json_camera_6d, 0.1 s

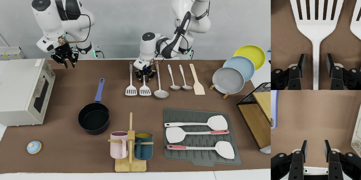R -360 -135 879, -2 57 82, -99 8 -8, 34. L 63 -65 1108, -2 65 76, -100 1 -4, 43. Camera 883, 2 -58 -82
{"right": {"position": [-0.360, -0.135, 0.879], "rotation": [0.114, 0.816, -0.566, -0.993, 0.081, -0.083], "gripper": 0.034}, "left": {"position": [0.063, -0.065, 1.108], "rotation": [0.029, 0.763, -0.646, -0.999, 0.007, -0.037], "gripper": 0.043}}

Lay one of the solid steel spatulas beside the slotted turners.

{"right": {"position": [-0.360, -0.135, 0.879], "rotation": [0.114, 0.816, -0.566, -0.993, 0.081, -0.084], "gripper": 0.034}, "left": {"position": [0.065, -0.084, 1.080], "rotation": [0.036, 0.762, -0.646, -0.999, 0.012, -0.041], "gripper": 0.044}}
